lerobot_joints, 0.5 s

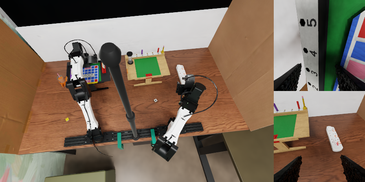R joints -41 38 37 -28 -31 -15, 246 -342 249, 90 -10 -42, -11 -99 1, 62. L joints 8 132 128 -53 4 95, 571 327 174, 54 3 -84, -84 -3 -54, 52. Camera -194 -10 1011, 48 -3 -88, -10 -99 -2
{"right_j1.pos": -40.8, "right_j2.pos": 37.5, "right_j3.pos": 36.7, "right_j4.pos": -27.9, "right_j5.pos": -31.3, "right_j6.pos": -15.1, "right_grip.pos": 65, "left_j1.pos": 8.4, "left_j2.pos": 131.6, "left_j3.pos": 127.9, "left_j4.pos": -53.3, "left_j5.pos": 3.5, "left_j6.pos": 95.1, "left_grip.pos": 54}

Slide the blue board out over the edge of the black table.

{"right_j1.pos": -40.8, "right_j2.pos": 37.5, "right_j3.pos": 36.7, "right_j4.pos": -27.9, "right_j5.pos": -31.3, "right_j6.pos": -15.1, "right_grip.pos": 66, "left_j1.pos": 9.2, "left_j2.pos": 132.0, "left_j3.pos": 129.7, "left_j4.pos": -62.5, "left_j5.pos": 3.8, "left_j6.pos": 95.8, "left_grip.pos": 56}
